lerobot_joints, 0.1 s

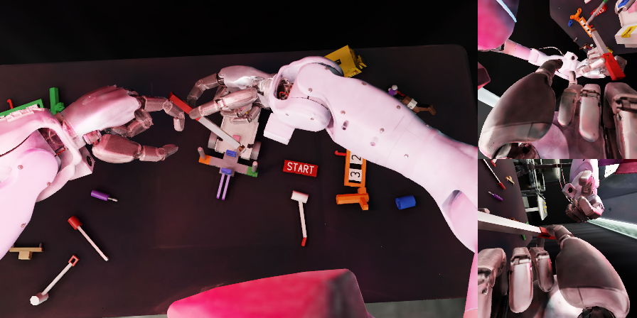R joints 83 -29 -2 73 -11 15 -16, 484 79 237, -40 91 -12, -63 -17 76, 15, tips -48 -77 196, -45 -99 196, -28 -75 101, -8 -76 93, 11 -84 84. L joints 82 -67 9 102 -65 17 17, 417 104 315, -29 -74 -61, 94 -35 -2, 24, tips -47 78 195, -45 111 193, -28 79 97, -7 80 91, 12 87 82. Camera 240 24 946, 20 -2 -98, -11 -99 0
{"right_j1.pos": 83.1, "right_j2.pos": -28.6, "right_j3.pos": -2.4, "right_j4.pos": 73.3, "right_j5.pos": -11.0, "right_j6.pos": 15.1, "right_j7.pos": -16.3, "right_grip.pos": 16, "right_thumb_x.pos": -48.2, "right_thumb_y.pos": -76.8, "right_thumb_z.pos": 196.4, "right_index_x.pos": -45.1, "right_index_y.pos": -99.2, "right_index_z.pos": 196.2, "right_middle_x.pos": -28.2, "right_middle_y.pos": -74.6, "right_middle_z.pos": 100.9, "right_ring_x.pos": -8.3, "right_ring_y.pos": -75.7, "right_ring_z.pos": 92.6, "right_little_x.pos": 11.3, "right_little_y.pos": -83.9, "right_little_z.pos": 83.7, "left_j1.pos": 82.0, "left_j2.pos": -66.6, "left_j3.pos": 9.1, "left_j4.pos": 102.3, "left_j5.pos": -64.9, "left_j6.pos": 16.8, "left_j7.pos": 16.8, "left_grip.pos": 25, "left_thumb_x.pos": -47.3, "left_thumb_y.pos": 78.4, "left_thumb_z.pos": 194.5, "left_index_x.pos": -45.4, "left_index_y.pos": 110.5, "left_index_z.pos": 193.1, "left_middle_x.pos": -27.7, "left_middle_y.pos": 78.8, "left_middle_z.pos": 96.5, "left_ring_x.pos": -6.9, "left_ring_y.pos": 80.2, "left_ring_z.pos": 90.7, "left_little_x.pos": 12.4, "left_little_y.pos": 86.7, "left_little_z.pos": 82.2}

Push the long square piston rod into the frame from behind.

{"right_j1.pos": 83.6, "right_j2.pos": -29.7, "right_j3.pos": -2.7, "right_j4.pos": 74.4, "right_j5.pos": -8.8, "right_j6.pos": 17.3, "right_j7.pos": -19.3, "right_grip.pos": 0, "right_thumb_x.pos": -48.3, "right_thumb_y.pos": -76.7, "right_thumb_z.pos": 196.4, "right_index_x.pos": -45.0, "right_index_y.pos": -99.2, "right_index_z.pos": 196.2, "right_middle_x.pos": -28.2, "right_middle_y.pos": -74.6, "right_middle_z.pos": 100.9, "right_ring_x.pos": -8.3, "right_ring_y.pos": -75.7, "right_ring_z.pos": 92.6, "right_little_x.pos": 11.3, "right_little_y.pos": -83.9, "right_little_z.pos": 83.7, "left_j1.pos": 84.0, "left_j2.pos": -66.7, "left_j3.pos": 9.0, "left_j4.pos": 104.9, "left_j5.pos": -71.9, "left_j6.pos": 17.1, "left_j7.pos": 16.3, "left_grip.pos": 27, "left_thumb_x.pos": -47.3, "left_thumb_y.pos": 78.5, "left_thumb_z.pos": 194.5, "left_index_x.pos": -45.3, "left_index_y.pos": 110.4, "left_index_z.pos": 193.1, "left_middle_x.pos": -27.8, "left_middle_y.pos": 78.9, "left_middle_z.pos": 96.4, "left_ring_x.pos": -6.9, "left_ring_y.pos": 80.1, "left_ring_z.pos": 90.8, "left_little_x.pos": 12.4, "left_little_y.pos": 86.7, "left_little_z.pos": 82.2}
